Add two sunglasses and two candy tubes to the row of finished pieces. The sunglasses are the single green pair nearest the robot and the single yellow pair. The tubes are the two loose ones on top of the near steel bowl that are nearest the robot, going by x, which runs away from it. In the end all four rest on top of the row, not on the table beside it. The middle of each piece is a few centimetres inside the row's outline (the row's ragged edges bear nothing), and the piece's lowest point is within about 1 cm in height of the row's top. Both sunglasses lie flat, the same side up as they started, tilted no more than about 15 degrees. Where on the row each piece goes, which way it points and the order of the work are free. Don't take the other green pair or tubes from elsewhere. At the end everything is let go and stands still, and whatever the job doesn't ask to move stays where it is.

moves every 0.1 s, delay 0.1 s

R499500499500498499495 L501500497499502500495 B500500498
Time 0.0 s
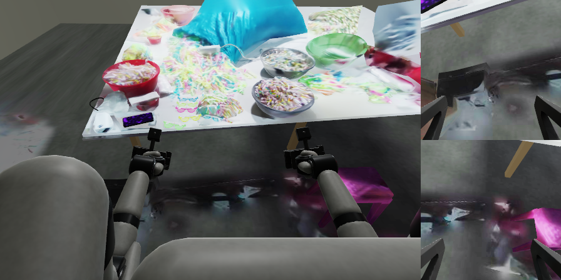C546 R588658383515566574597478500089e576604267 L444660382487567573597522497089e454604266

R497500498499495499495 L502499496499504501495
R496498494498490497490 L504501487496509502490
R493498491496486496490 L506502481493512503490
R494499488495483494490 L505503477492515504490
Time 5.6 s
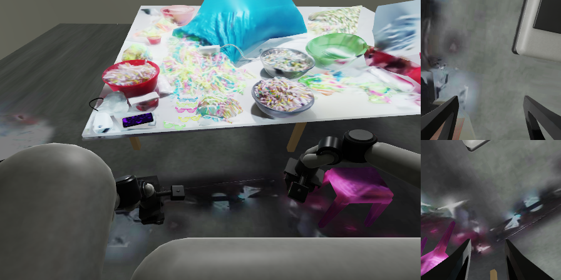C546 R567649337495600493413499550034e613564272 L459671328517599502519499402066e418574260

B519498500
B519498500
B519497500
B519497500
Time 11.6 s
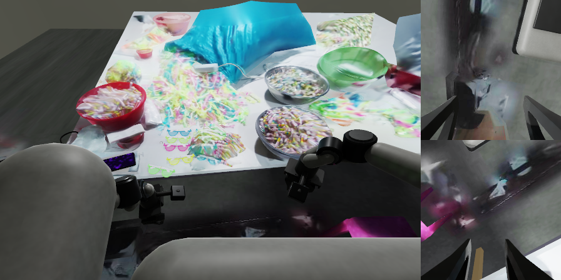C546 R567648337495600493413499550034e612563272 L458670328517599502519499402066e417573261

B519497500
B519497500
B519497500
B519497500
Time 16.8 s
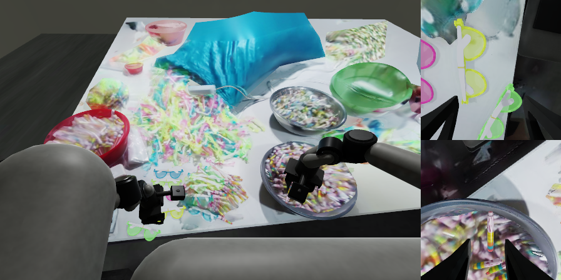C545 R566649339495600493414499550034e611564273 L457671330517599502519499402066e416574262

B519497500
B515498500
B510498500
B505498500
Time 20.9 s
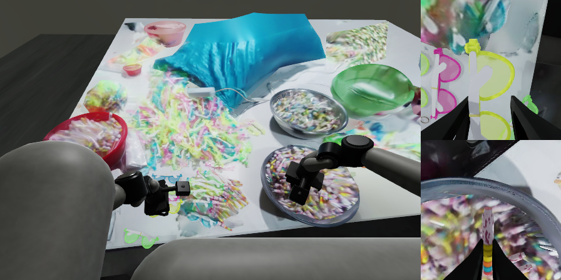C545 R568651341495600493414499552009e607563274 L460664334517598504518500402039e415570265

R498497497 L498492498
R498497497 L498494497
R498497498 L498496498
R498498498 L498495498
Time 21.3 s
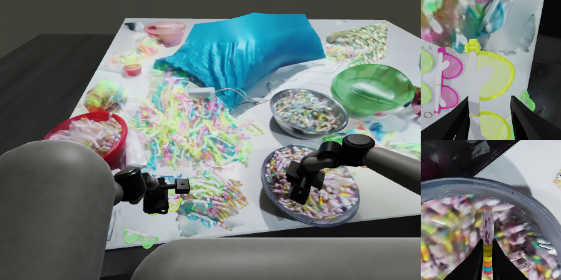C545 R568650341495600493414499552009e608563274 L460661334517598504517501402039e414568265

R498499498 L498494497
R498499498 L498495498
R497499498 L498498499
R497499498 L498500498
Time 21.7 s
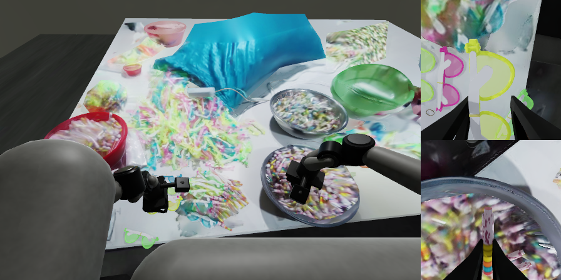C545 R568650341495600493414499552009e608563274 L460659334517598504517500402039e413567265

R497499498 L498500498
R497499498 L498500498
R497499498 L498501498
R498499498 L499501498
hold
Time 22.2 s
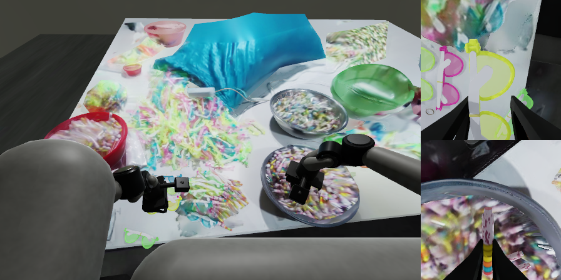C545 R567650341495600493414499552009e608563274 L460659334517598503518500402039e413567265

hold
hold
hold
hold
hold
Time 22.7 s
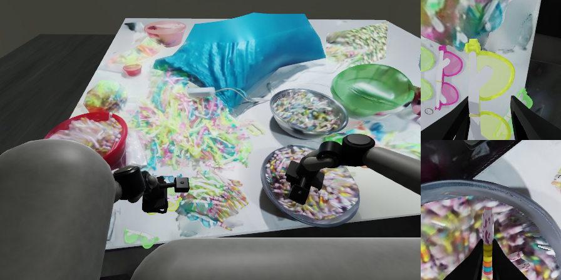C545 R567650341495600493414499552009e608563274 L460659334517599503518500402039e414567265

hold
L504499501500503500500
L509499502500505500500
L520498506500510501500
L531497510501515500500
L539495512501518498500
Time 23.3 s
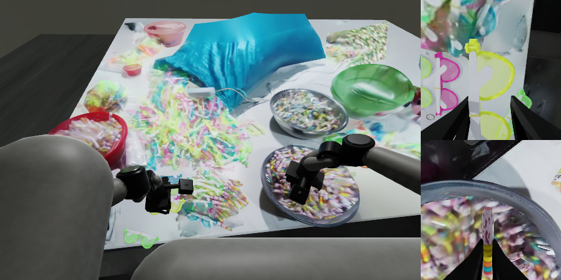C545 R567650341495600493414499552009e608563274 L464659333515599500509498400039e415568268

L538494513501519499500
L526496510501513500500
L528496510502513499500
L531497510501516500500
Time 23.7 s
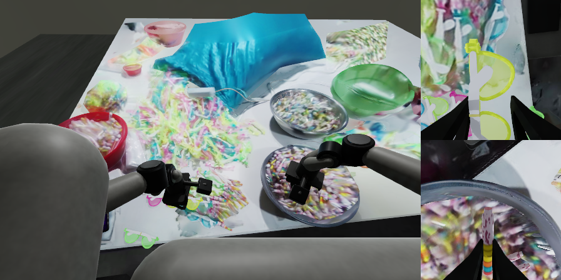C545 R567650341495600493414499552009e608563274 L477658336516599497487499401039e420571274

L526498507500512500500
L528496509501512498500
L527499509501515499500
L522503506501515500500
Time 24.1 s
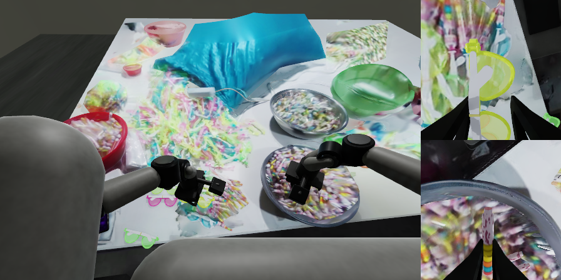C545 R567650341495600493414499552009e608563274 L487658339515599494470499405039e425573279

L523503506501513499500
L514511506501507500500
L511518504500503500500
L509521501
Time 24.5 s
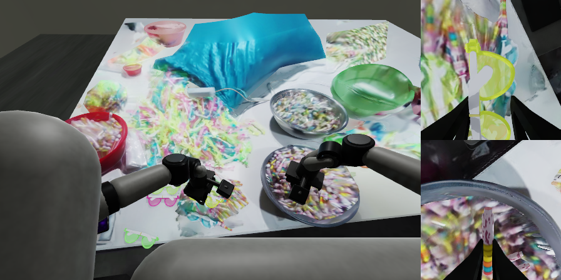C545 R567650341495600493414499552009e608563274 L493661341514599492457499410039e430575282

L507523500
L503517502
L503511502
L503504504
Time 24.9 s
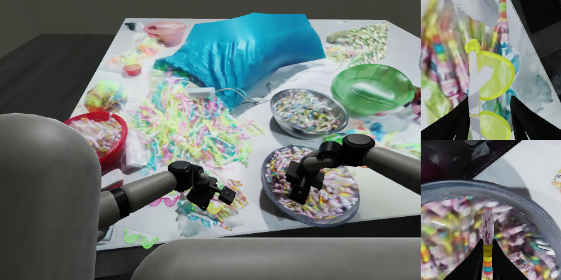C545 R567650341495600493414499552009e608563274 L495668339514599490456497410039e434578283

L502501505
L502500504
L501500504
L501500504502500499514
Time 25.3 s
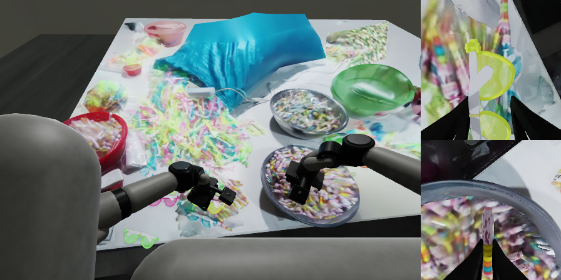C545 R567650341495600493414499552009e608563274 L495669340514599490456497410039e435579283

L501500504502500499511
L501500503502500499508
L501500503
L500500503
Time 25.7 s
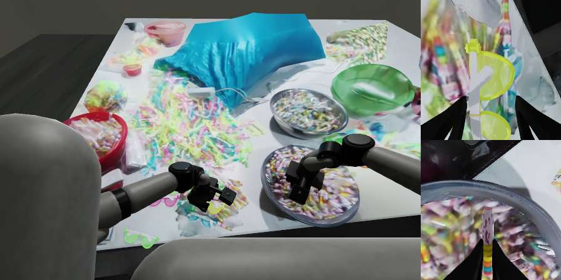C545 R567650341495600493414499552009e608563274 L495669340514599490456498410049e434579283

L500500503
L501500503
L501500503
L500493504
L500487503
R497500501500502500500 L499475502
R493500501500504501500 L494466501
R483501501500509501500 L483471497500499501521
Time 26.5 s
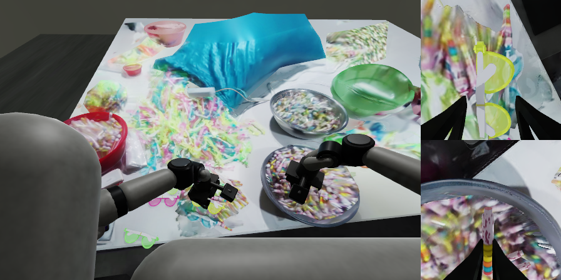C545 R567649341495600493416499554009e608563273 L496662340516598492456500410049e432576282

R476503502499513500500 L473480493500498501521
R471505500499514501500 L463494488500497501514
R472504499499513502500 L459501487500496501500
R475503500499512501500 L462503488501496500500
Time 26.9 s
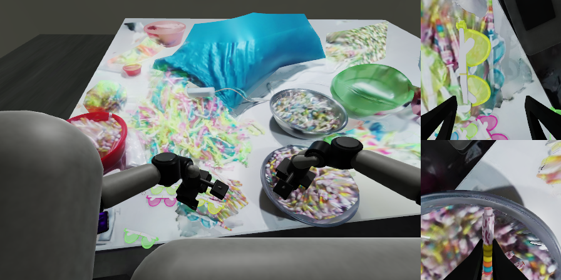C545 R560650343494600495427499568009e606566273 L486656336515599491458498409069e423569279

R476503501499512501500 L464502488501497500500
R474503501500511501500 L465501488501497499500
R475503501500511500500 L464501489501497499500
R477504502500512500500 L463501488501497500500
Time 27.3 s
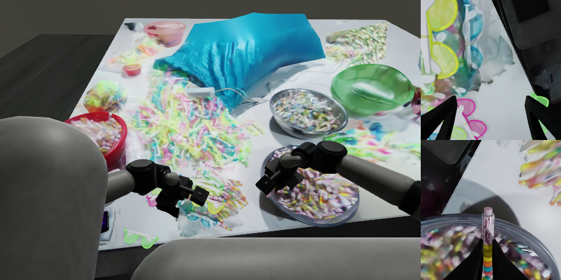C545 R551650343492600495440500580009e603571274 L472656331515599492463498407069e416563273

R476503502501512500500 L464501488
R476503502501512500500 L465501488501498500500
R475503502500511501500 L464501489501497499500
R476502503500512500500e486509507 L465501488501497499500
